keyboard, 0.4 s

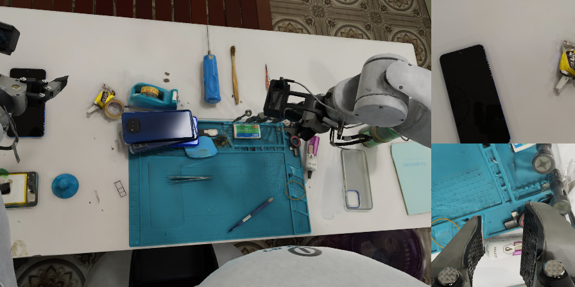R 354 687 253, -20 98 7, 27 -1 96, 24. L -168 643 296, 17 57 80, 98 -2 -19, 120. Camera 852, 25 93 27, 97 -26 0

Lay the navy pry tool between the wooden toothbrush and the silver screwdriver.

R> a12 f27 s75 q24 x4
